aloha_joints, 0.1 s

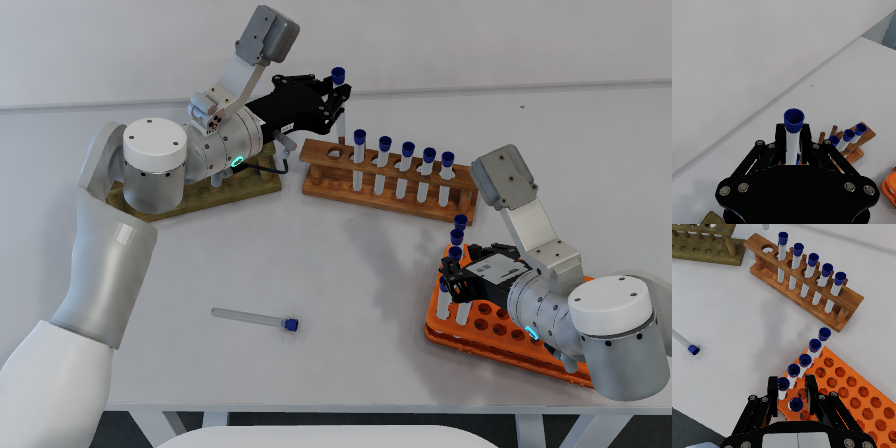R joints 56 57 -66 -125 98 36 -45, 456 -105 168, 67 33 -66, 45 -89 2, 25. L joints -47 18 28 -75 -23 34 -29, 656 29 222, 67 -68 -29, -71 -71 0, 12. Camera 24 7 878, 56 3 -83, 1 -100 -3
[-0.824, 0.318, 0.495, -1.312, -0.399, 0.590, -0.501, 0.16, 0.980, 1.001, -1.147, -2.188, 1.715, 0.632, -0.790, 0.35]

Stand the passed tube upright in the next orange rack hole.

[-0.797, 0.350, 0.507, -1.397, -0.411, 0.619, -0.540, 0.00, 1.054, 0.928, -1.108, -2.146, 1.814, 0.685, -0.851, 0.35]
